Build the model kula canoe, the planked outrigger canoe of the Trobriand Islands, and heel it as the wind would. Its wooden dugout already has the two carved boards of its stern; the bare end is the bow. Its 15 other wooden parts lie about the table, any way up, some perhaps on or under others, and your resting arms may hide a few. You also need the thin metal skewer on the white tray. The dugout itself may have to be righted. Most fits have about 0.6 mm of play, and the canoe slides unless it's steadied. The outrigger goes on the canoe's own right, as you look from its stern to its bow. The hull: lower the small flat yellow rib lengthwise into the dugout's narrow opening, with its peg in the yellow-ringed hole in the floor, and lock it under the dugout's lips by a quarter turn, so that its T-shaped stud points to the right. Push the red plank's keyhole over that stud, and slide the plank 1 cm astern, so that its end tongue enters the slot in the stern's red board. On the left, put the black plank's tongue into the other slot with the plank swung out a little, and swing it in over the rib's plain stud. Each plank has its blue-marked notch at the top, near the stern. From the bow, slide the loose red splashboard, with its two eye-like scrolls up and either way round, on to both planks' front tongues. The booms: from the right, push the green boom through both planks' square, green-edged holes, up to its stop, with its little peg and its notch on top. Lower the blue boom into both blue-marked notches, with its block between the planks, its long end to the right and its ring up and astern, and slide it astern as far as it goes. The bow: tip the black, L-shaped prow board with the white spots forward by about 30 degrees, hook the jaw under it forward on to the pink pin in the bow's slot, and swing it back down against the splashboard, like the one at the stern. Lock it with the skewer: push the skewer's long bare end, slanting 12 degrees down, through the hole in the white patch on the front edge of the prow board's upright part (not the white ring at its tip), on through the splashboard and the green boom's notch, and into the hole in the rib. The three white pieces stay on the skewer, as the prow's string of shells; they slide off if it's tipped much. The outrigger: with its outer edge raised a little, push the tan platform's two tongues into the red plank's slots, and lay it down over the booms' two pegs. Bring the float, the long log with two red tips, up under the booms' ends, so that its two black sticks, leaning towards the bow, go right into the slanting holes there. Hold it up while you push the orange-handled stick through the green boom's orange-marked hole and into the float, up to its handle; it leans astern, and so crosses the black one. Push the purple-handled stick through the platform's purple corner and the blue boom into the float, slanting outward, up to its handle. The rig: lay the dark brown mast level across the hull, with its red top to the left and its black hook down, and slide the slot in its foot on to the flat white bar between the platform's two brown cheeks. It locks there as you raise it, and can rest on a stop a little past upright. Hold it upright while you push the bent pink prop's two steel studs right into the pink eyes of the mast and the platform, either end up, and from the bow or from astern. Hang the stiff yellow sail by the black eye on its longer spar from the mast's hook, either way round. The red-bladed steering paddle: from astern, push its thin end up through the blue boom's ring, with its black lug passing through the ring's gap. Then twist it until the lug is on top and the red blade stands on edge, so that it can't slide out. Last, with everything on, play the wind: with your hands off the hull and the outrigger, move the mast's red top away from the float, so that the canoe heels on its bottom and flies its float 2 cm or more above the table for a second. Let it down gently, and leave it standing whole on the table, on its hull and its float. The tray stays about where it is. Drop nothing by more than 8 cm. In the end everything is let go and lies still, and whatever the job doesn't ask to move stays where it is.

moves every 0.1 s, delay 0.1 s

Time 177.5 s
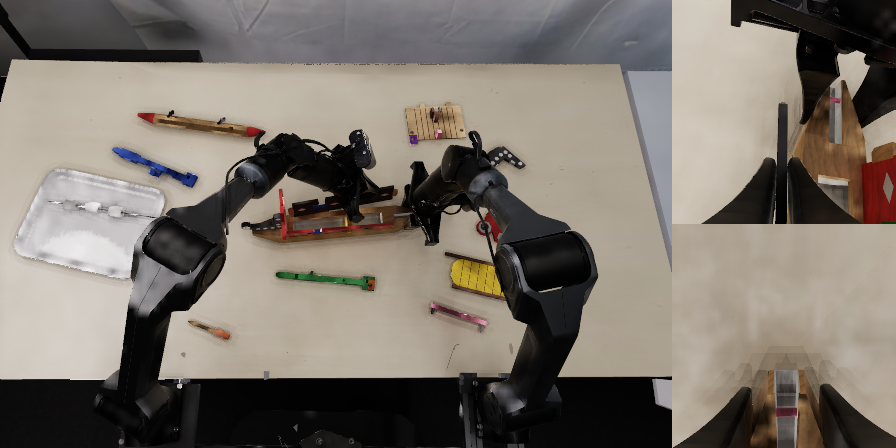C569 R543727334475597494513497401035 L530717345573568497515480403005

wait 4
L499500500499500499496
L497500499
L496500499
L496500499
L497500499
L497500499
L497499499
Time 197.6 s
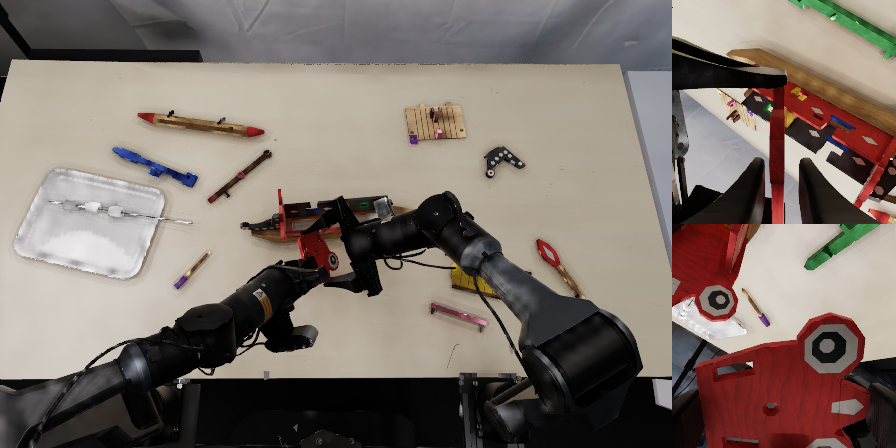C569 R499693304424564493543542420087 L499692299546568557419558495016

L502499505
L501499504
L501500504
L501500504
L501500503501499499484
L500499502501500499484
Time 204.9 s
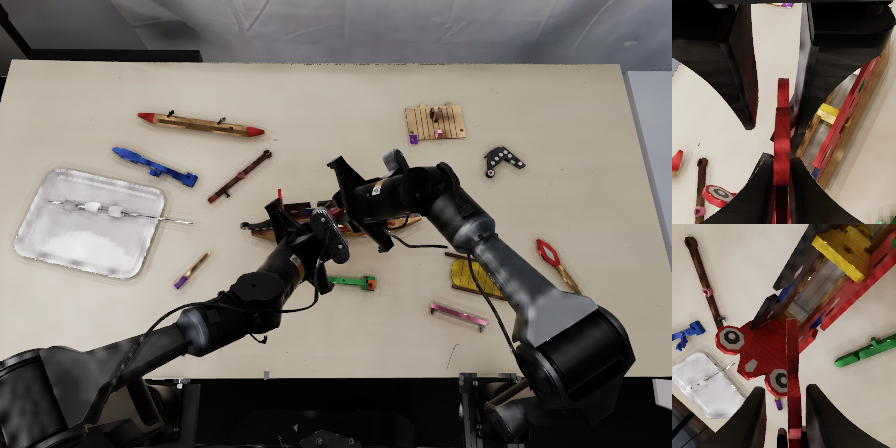C569 R505689322448584516554546430020 L501689320533568566550546427006

R500504497
R500503497
R500503497
R500502498500500500479
R500502498500500500479
R500501499500500500493
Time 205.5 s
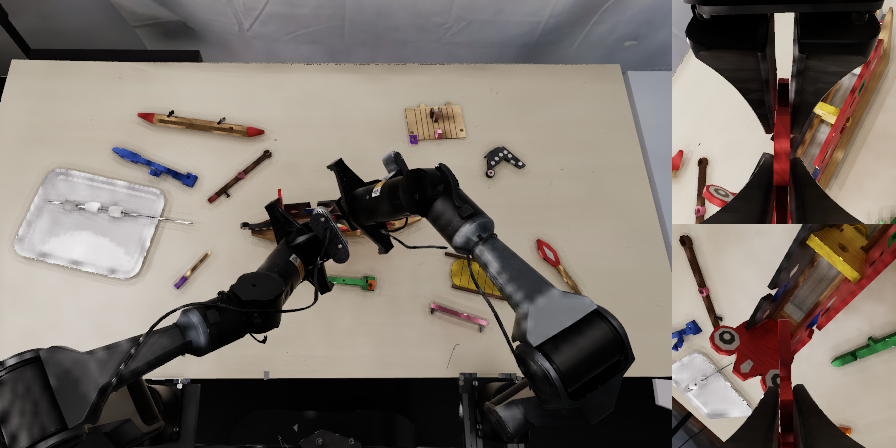C569 R505690322448584515554546430006 L501689320533568566550547427006

R500500500500500500495
R500500500500500500495
R500500500500500500495
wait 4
L500500500500500500514
L501500500500500500514
L500500500500500500509
hold
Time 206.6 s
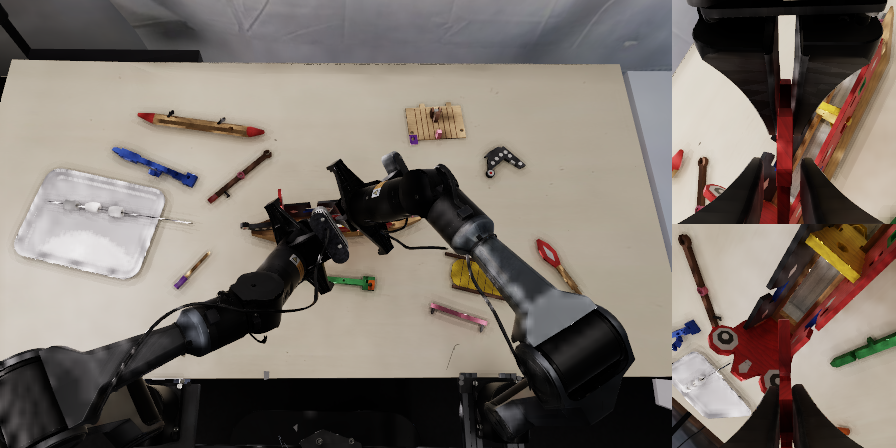C569 R505691321448584515554546430005 L501689320533568566550547427017

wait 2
L496490490
L491480480
L490483480
R508501502505496496495 L481490496497498506500
R515503504509492491495 L474494512495497510500
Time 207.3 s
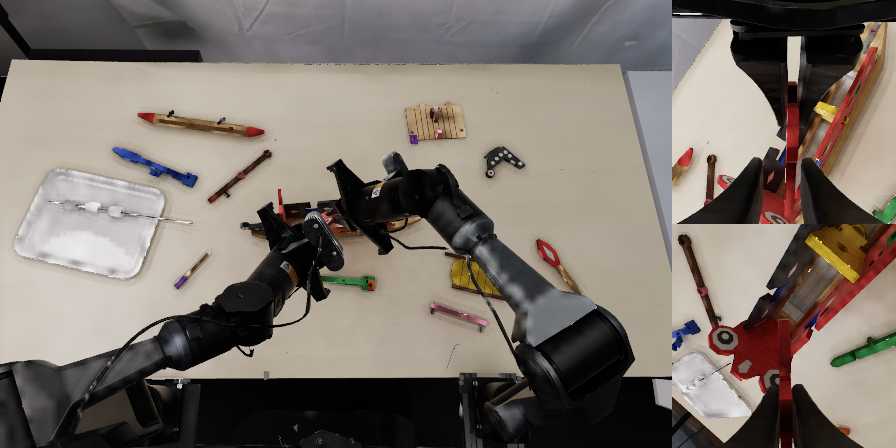C569 R505691321448584515554546430006 L499683316534567567550547427018

R522504506513488487495 L469493520493498512500
R525503508515487485495 L468492522493499512500
R527501509515486484495 L470492519492502511500
R528500510515486484495 L473491517492504509500
R528499510515486484495 L476499514490506508500
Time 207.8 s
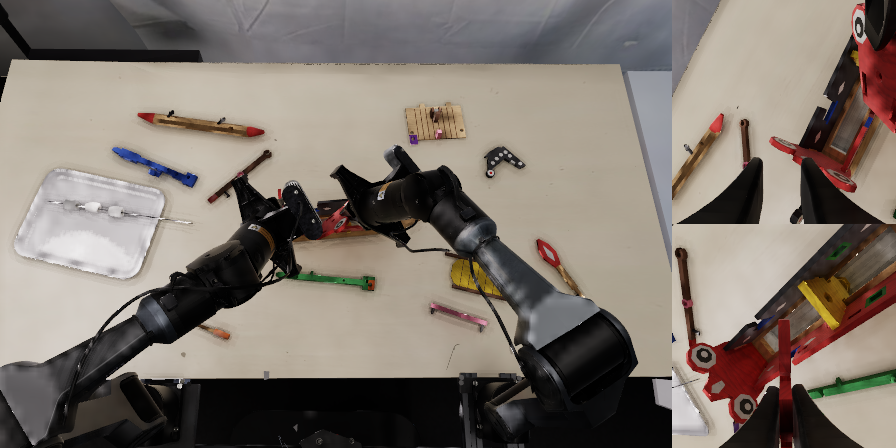C569 R513693323460589520572545447006 L486679325521576562545548425018

R528498509515486484495 L479506512488508509500
R528497510514486484495 L483523509484509509500
R528496511514486484495 L485536507481510510500
R520496508510491488495 L492531502486507506500
R520496508509491489495 L494533500486507505505
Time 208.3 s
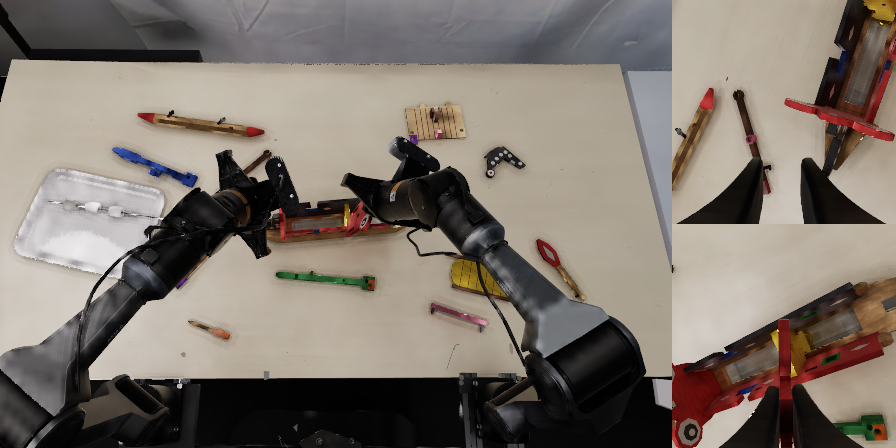C569 R522694327474592529588535469006 L477685330516588545532539414018

R521495508510490487495 L493536500484508504505
R518495507509491489495 L494532500486507503500
R520494508509490488495 L493534498485508501500
R522493509510489487495 L493537498483509500500
R519493507508491489495 L496530498486508500500
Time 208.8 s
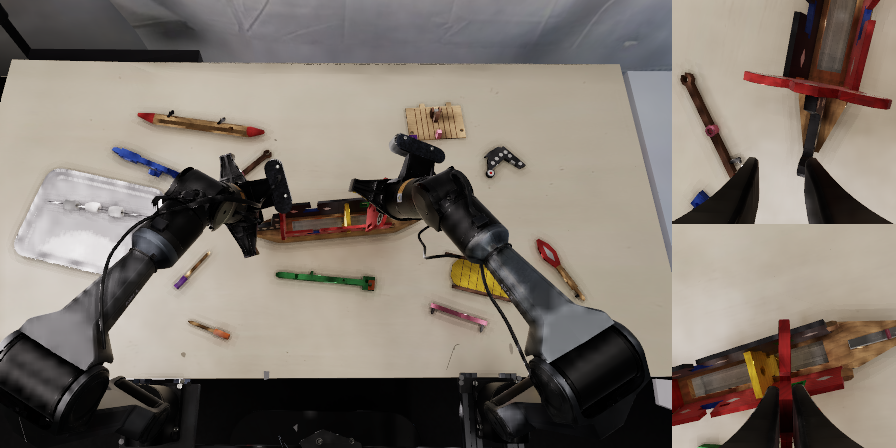C569 R528693329483592536596524484006 L473698330514595527523523405022

R520493509509491488495 L496530497486508498500
R522494510510489485495 L495531497485508495500
R526499512511488483495 L496530498486508494500
R527504513512487482495 L497526497488508494500
R520513510509490486495 L500521497490507494500
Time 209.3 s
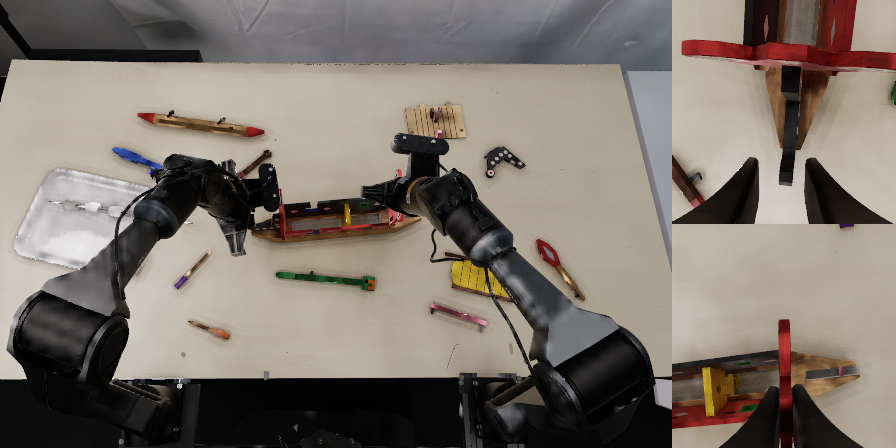C569 R536693332494590544600507500006 L470711329519598507513505401022

R513517508506494491495 L501517497492505494500
R508518505504497495495 L501514498493504494500
R505514504502498498495 L502510498495503496500
R503513502 L502506498496502497500
R503512502 L503503498497501498500
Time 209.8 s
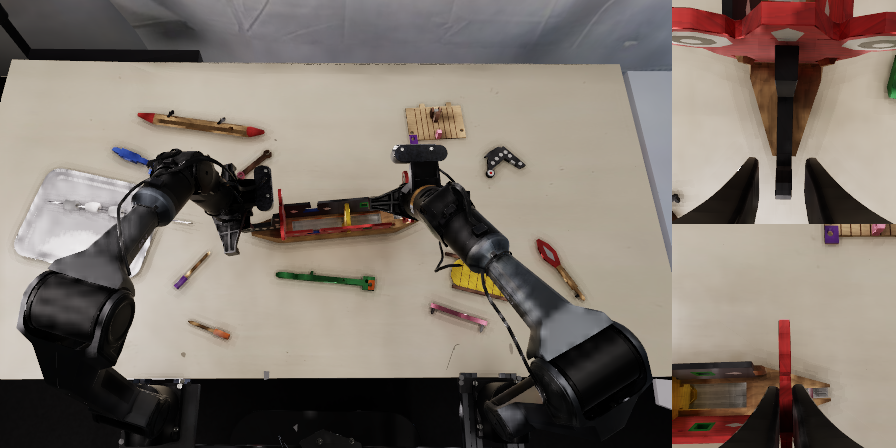C569 R540699334498587549600498508006 L469716329524597498508496400022

R503512501 L503502498498501498500
R503509501 L503502498
R503508501 L503503498
R503508501 L502503498
R503509500 L501502498
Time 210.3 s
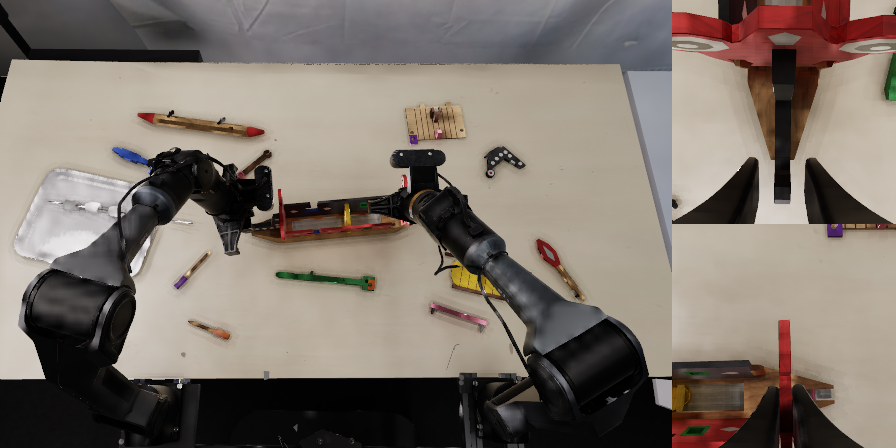C569 R540703334498587549600498508006 L470716329526597497507495400022

R502510500
R502508500
R502505500
R501503501
R501502501
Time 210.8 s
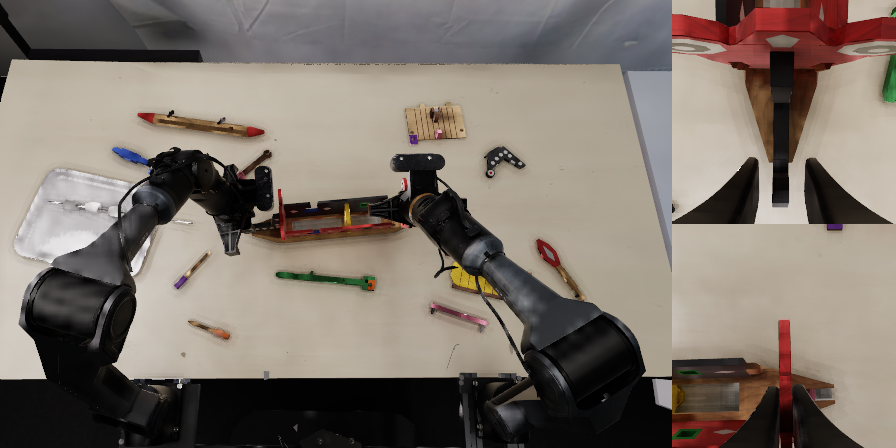C569 R540706334498587550600498507006 L470716329526596497507495400022

R501502500
hold
hold
hold
hold
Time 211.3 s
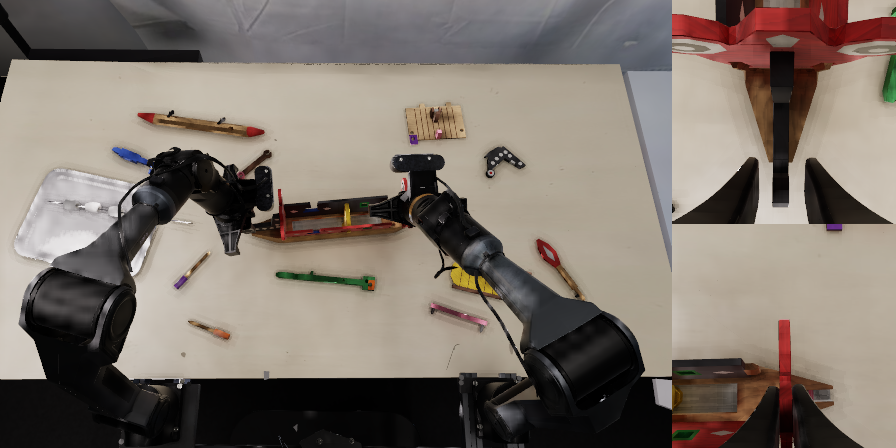C569 R540706334498587550600497508006 L470716329526596497507495400022

hold
R498500500 L503505500
R497501500 L505508501
R497501500 L506509502501499500500
R497500501 L507509502
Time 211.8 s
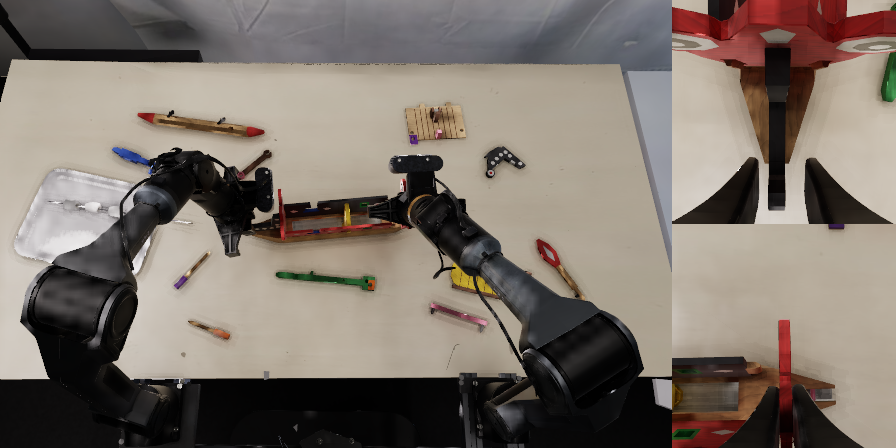C569 R540706334499587550600497508006 L470718328526596495507493400022

R497499501501499500495 L507507503503499499500
R495500500 L507507504503500499500
R493501500501500501495 L506508504
R494501500 L506507504
R496501500 L505505503
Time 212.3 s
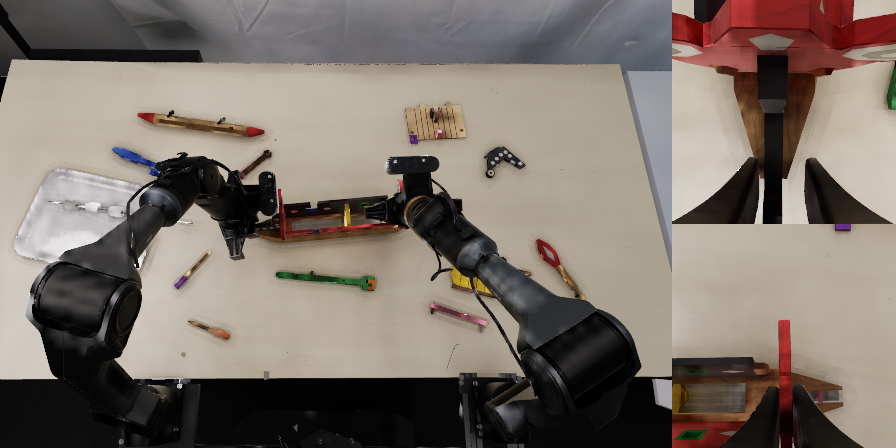C569 R538707334498586551600497509006 L471721328526596495507493401022

R498501500 L504502503
L503501503
L503500503
L503500503
L503500503
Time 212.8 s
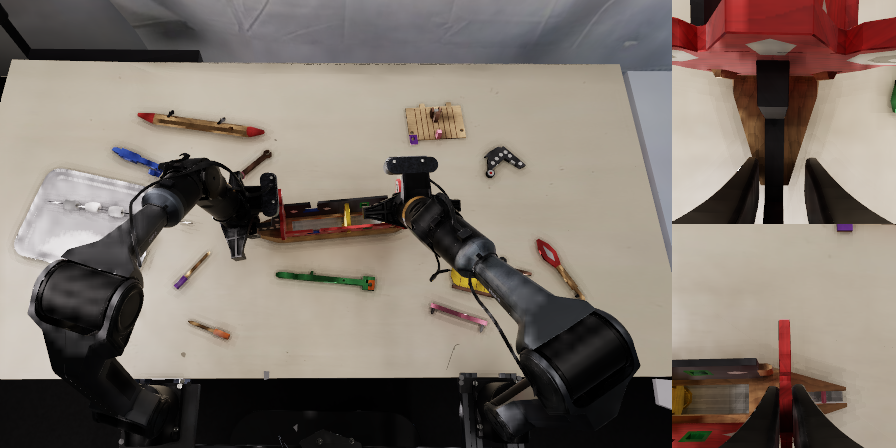C569 R538707334498586551600497509006 L472722328527596496507494400022

L502500502501500500478
L501500501501500500478
L500500500500500500492
L500500500500501500492
L500500500500501500492
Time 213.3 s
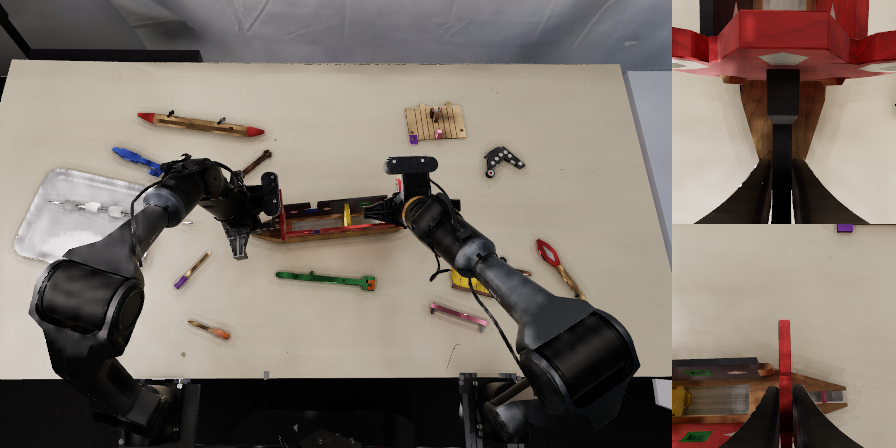C569 R538707334498586551600497509006 L472722329527596497508495400009

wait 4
R499500500
R497500500
R496501500499499500495
R495501499
R495500498
R494500498
R494500498
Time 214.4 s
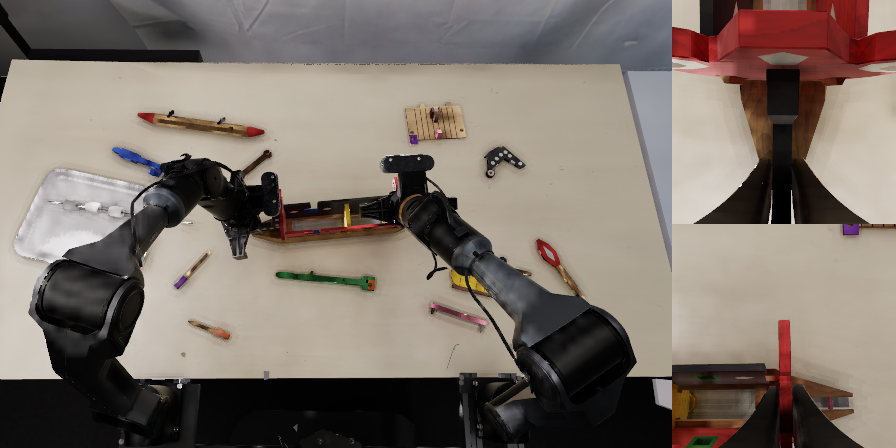C569 R536707335498586551600497509006 L472722329527596497507495400009

R493500498
R491500497
R490500497
R490500497
R491500497
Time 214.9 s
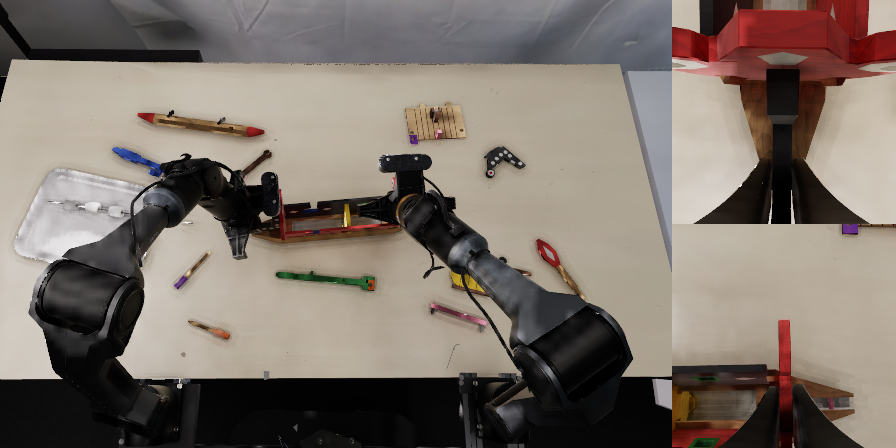C569 R536707335500586550600496509006 L472722329527596498507496400009

R491500497
R491500497
R491500497
R491500497
R491500497
R491500497
R494500497
R496500497
R498500497501500501495
R501500497
R503500497
R505500497
R504501497
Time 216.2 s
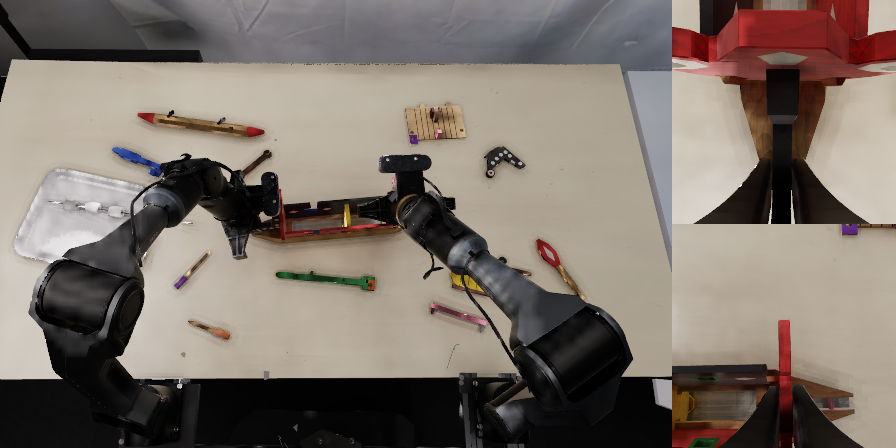C569 R536707335499586551600495509006 L472722329527596498507496400009

R503501497
R503501497
R503501497
R503500497
R503501497
R503501497
R503501497
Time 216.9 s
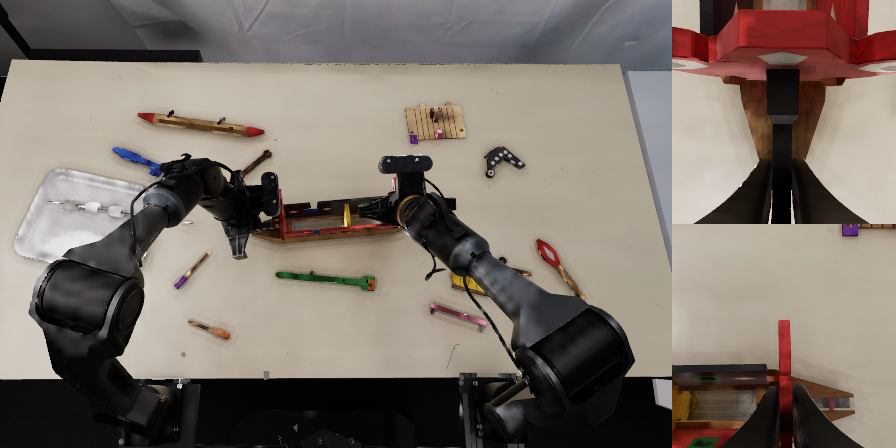C569 R536707334499586552600496509006 L472722329527596498507496400009

R502501497
R502501498
R502501498
R502501498
R502501498
R501501498
R501500499
hold
R500501498
R499500498
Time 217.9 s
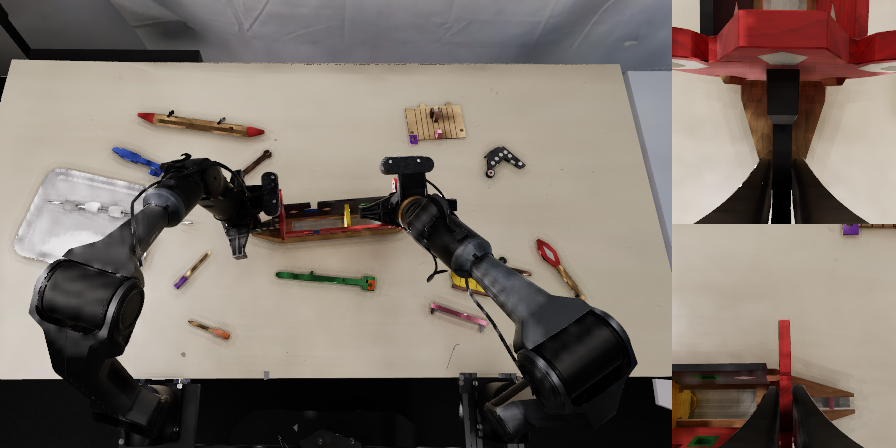C569 R536707334498585552600497509006 L472722329527596498507496400009

R497500498500501499495
R496501498
R495501498
R494500498
R492500499
R491500499
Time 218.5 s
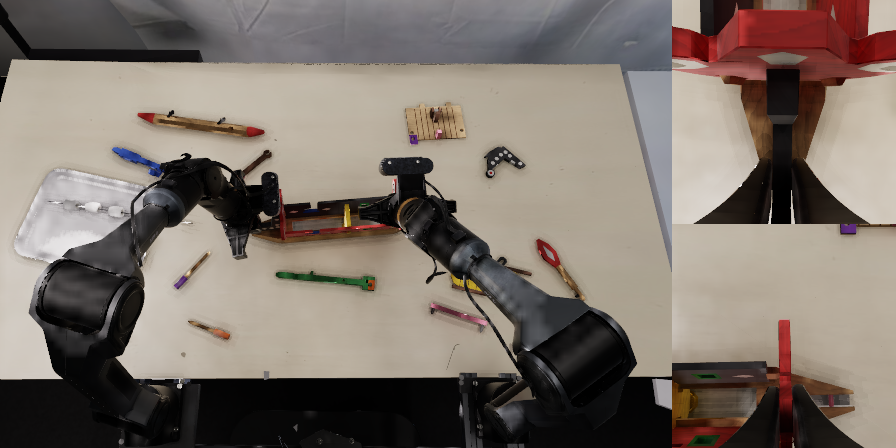C569 R536707334499585552600496508006 L472722329527596498507496400009

R489500499
R488500500
R490500501
R492500503
R493500503
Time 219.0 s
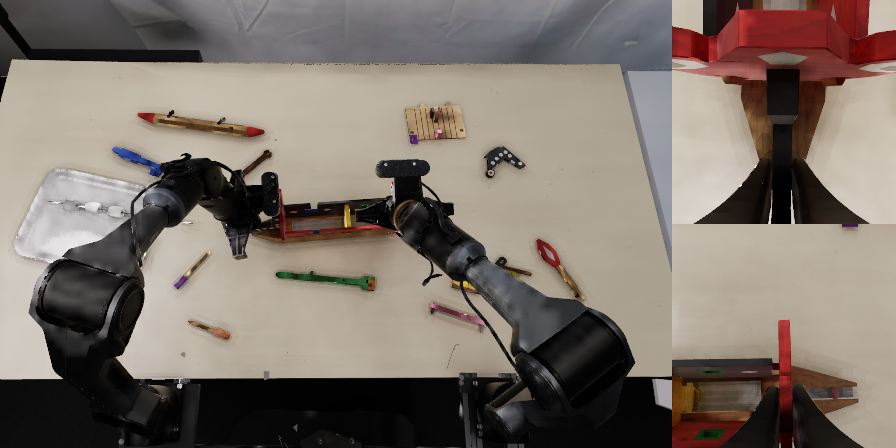C569 R535707332500586551600495507006 L472722329527596498507496400009

R493500503
R493500503
R493500503
R493500502
R494500502
R495500502
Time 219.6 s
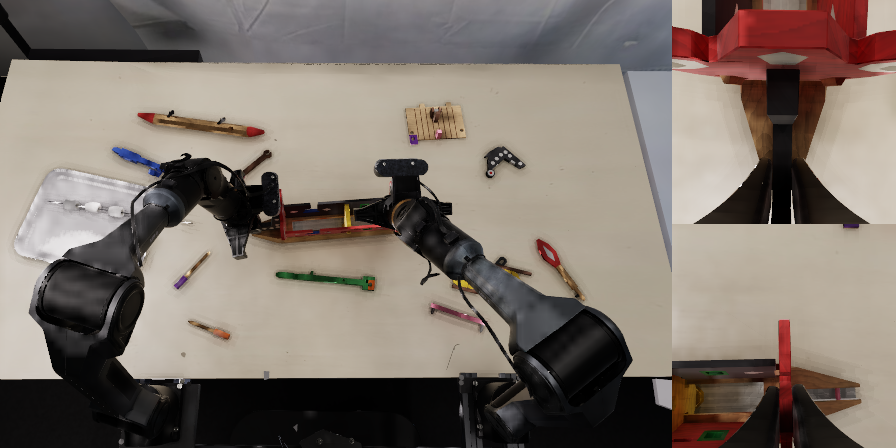C569 R534707333501586551600495507006 L472722329527596498507496400009

R497500501
R498500501
R498500501
R498500502501499501529
R498500501501499501529
R499499502501499501520
R501495503
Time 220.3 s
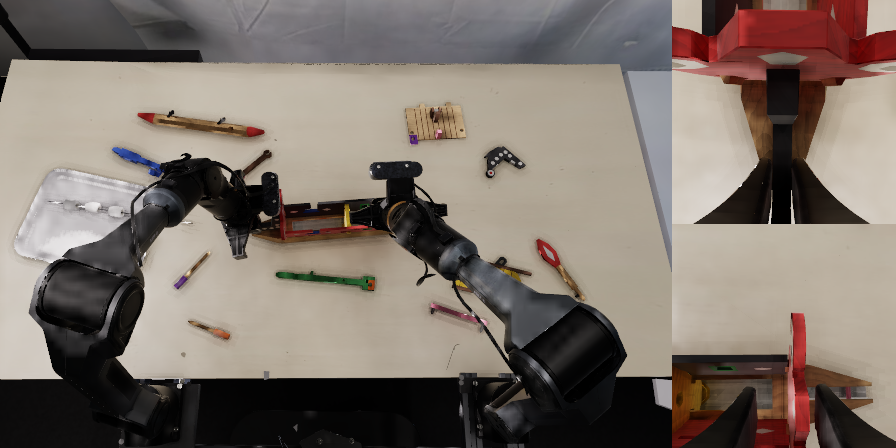C569 R533708332500586550600495509032 L472722329527596498507496400009

R502495503
R503495503
R503496502
R502496501
R501497501
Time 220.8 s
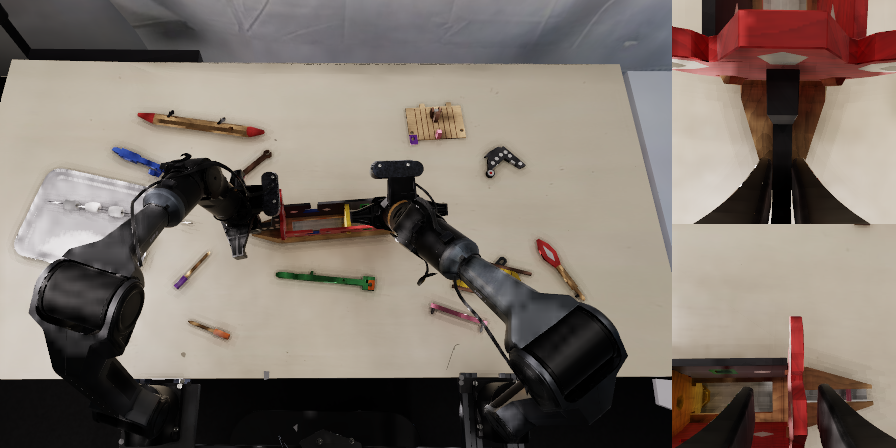C569 R533708333500586551600496508033 L472722329527596498507496400009

R501486492
R501475484
R502466476499501500500
R502465472497502500500
R499479474494507505500
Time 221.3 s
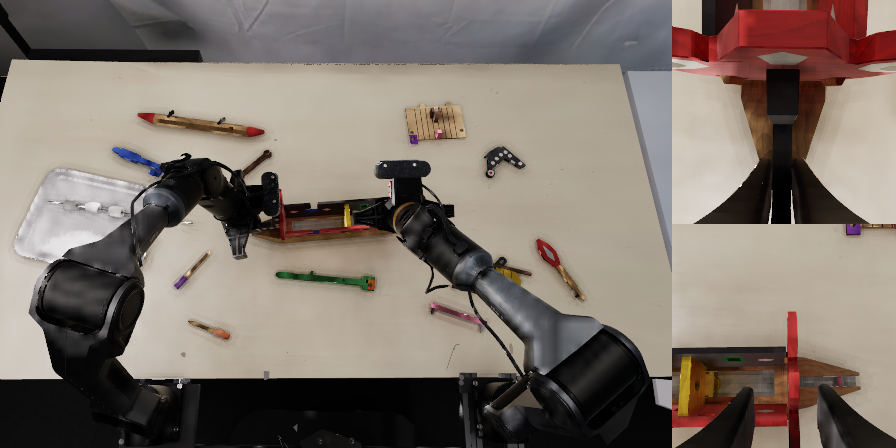C569 R533699328498585552600497508033 L472722329527596498507496400009

R497493478491512509500
R495504482489515512500
R494508483488517514500
R494508484488518514500
R496508484488518514500
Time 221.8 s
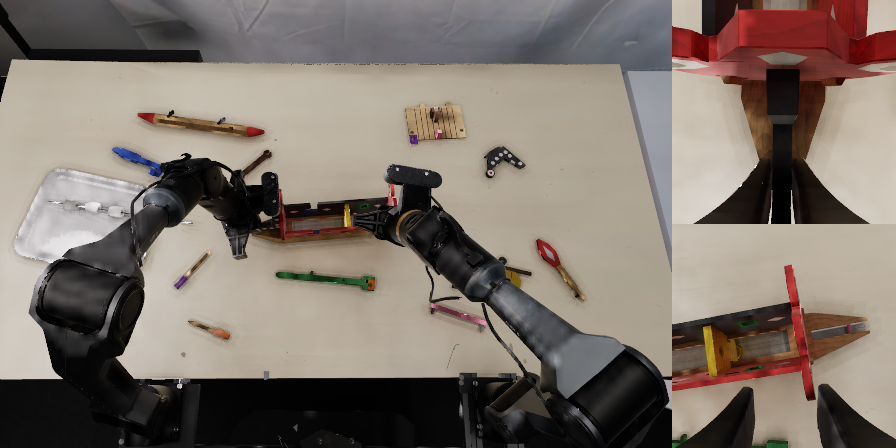C569 R532697321494590543599511491033 L472722329527596498507496400009

R496509484488518513500
R496509483487518512500
R495508484487519512500
R495508484486519512500
R494507484486518513500
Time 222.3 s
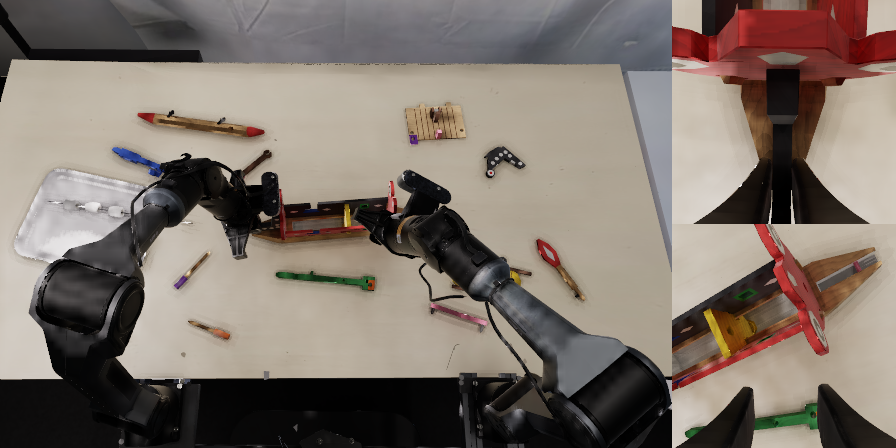C569 R529699315485594532590526464033 L472722329527596498507496400009

R493506484486518513500
R492505484486518512500
R491504484486518512500
R491503485486518512500
R491502485486518512500
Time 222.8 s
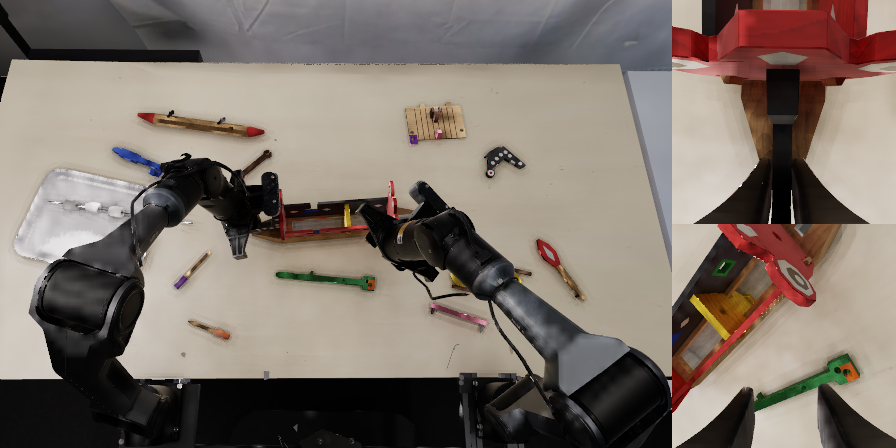C569 R525701310475594521572533439033 L472722329527596498507496400009

R491501486485518512500
R491501487485518512500
R490500487485518512496
R489499487485517512500
R489498488484517512500
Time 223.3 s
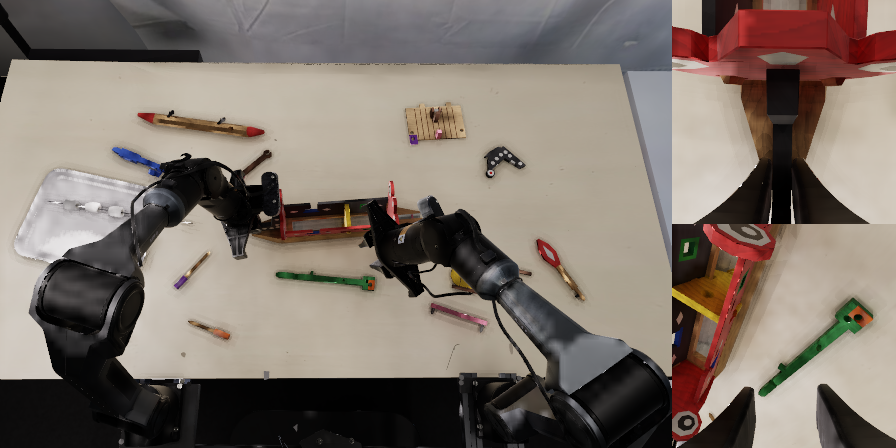C569 R521700307463592514547532418031 L472722329527596498507496400009

R489497488484517512500
R489496489484517512500
R489496489484517512500
R488496490483517512500
R488496491483516512500
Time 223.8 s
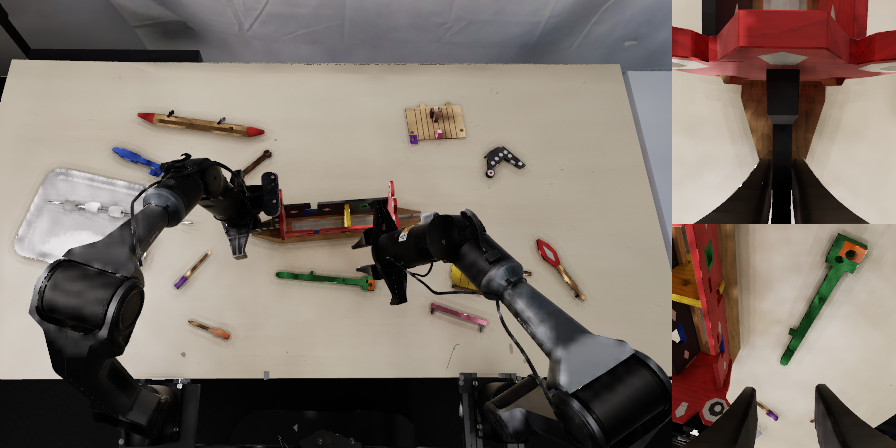C569 R516698305450586509521522405030 L472722329527596498507496400009

R486499492483515513500
R485502493483515513500
R485518495485512512500
R486533497487509511500
R490532499491505507500
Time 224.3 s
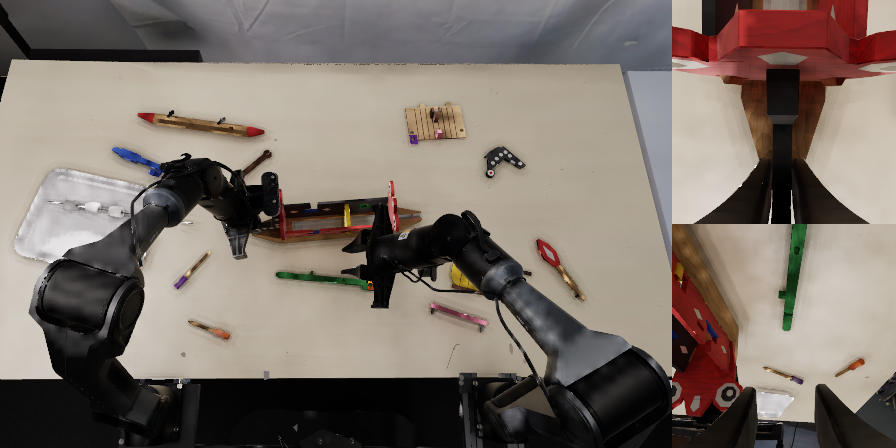C569 R511699303436577504499504400030 L472722329527596498507496400009

R495533500495503503500
R498532500
R500533499
R500527498
R501522497499500499500
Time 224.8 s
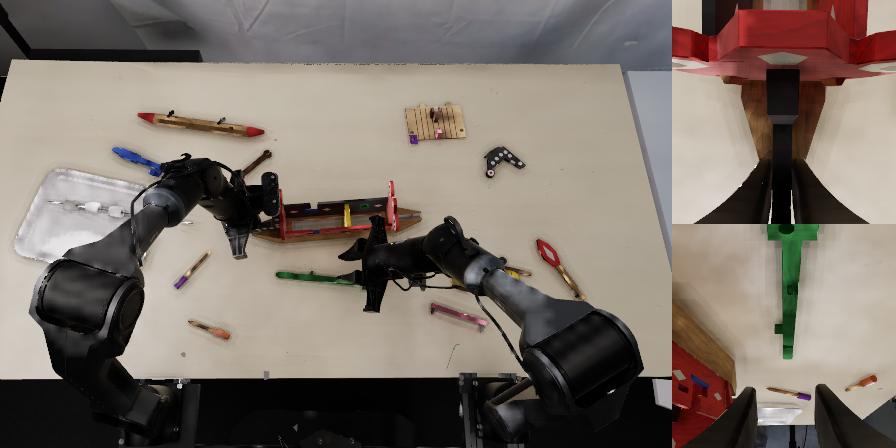C569 R509711304434575504494500400030 L472722329527596498507496400009

R502519497
R502518496498501498500
R501516496
R500514495
R500514494
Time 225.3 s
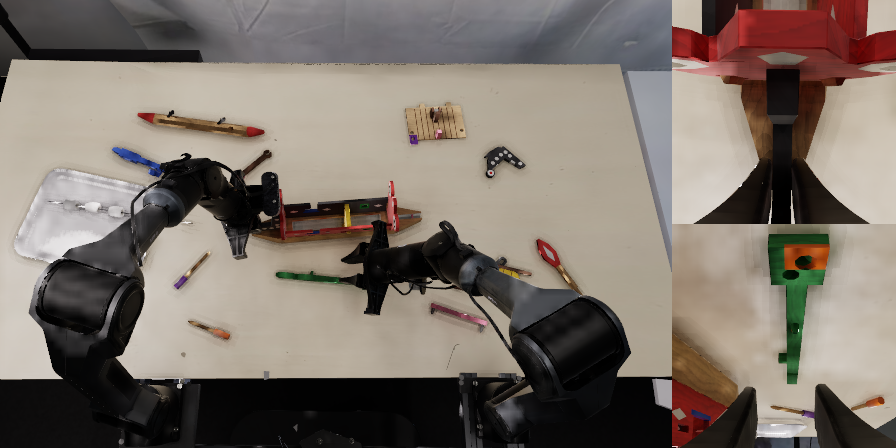C569 R511717304435576506492501400030 L472722329527596498507496400009

R500513494
R500513495498499499500
R500510495
R499508495
R498506495
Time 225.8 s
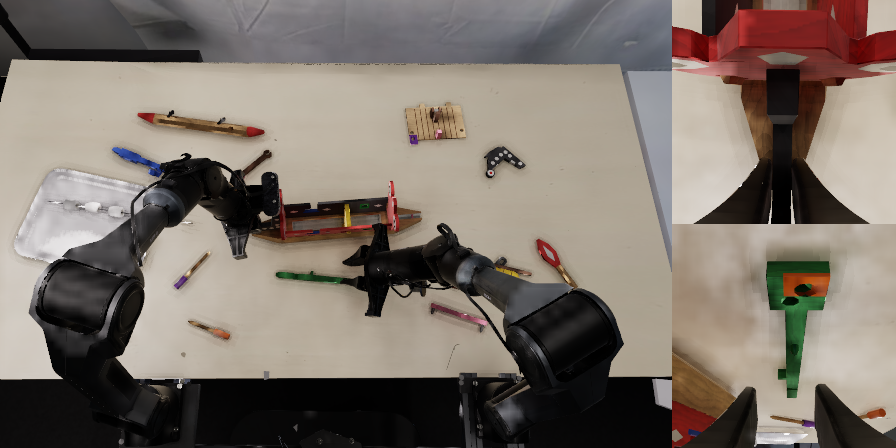C569 R512720304436576506492501400030 L472722329527596498507496400009

R498505495
R498505494
R498505494
R498504495
R498502497
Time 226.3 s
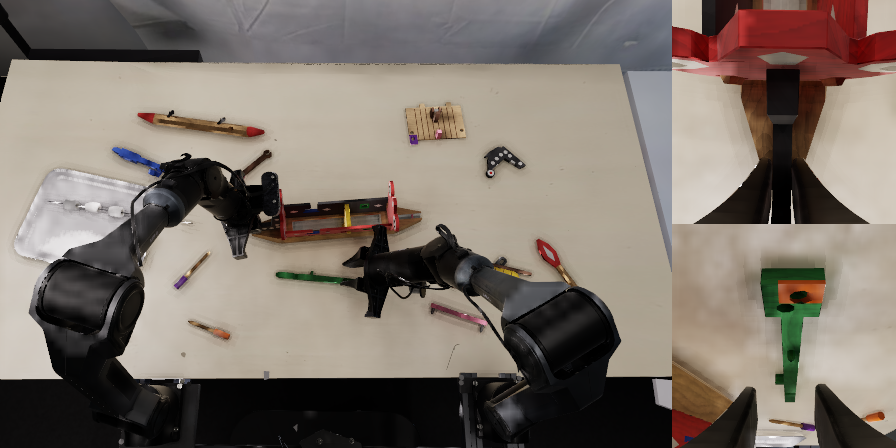C569 R512721303436577505492500400030 L472722329527596498507496400009

R499501498
hold
hold
hold
hold
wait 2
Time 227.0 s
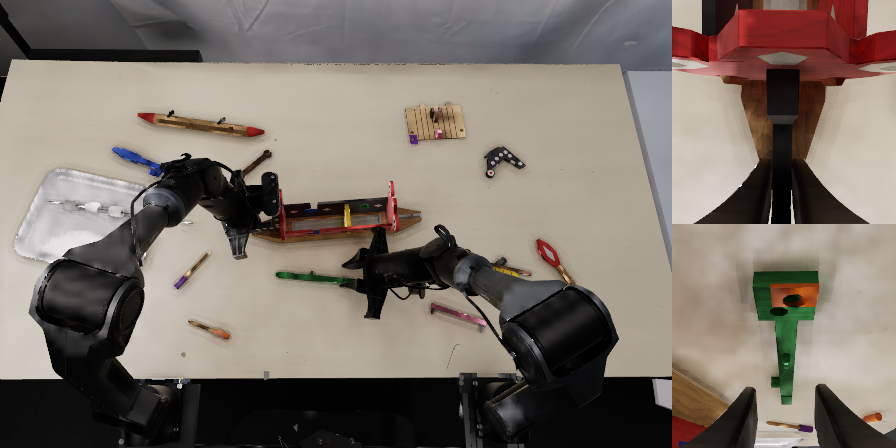C569 R511722303436577504493500400030 L472722329527596498507496400009

hold
R493508501
R485516501
R487513502
R488511506
R488510509
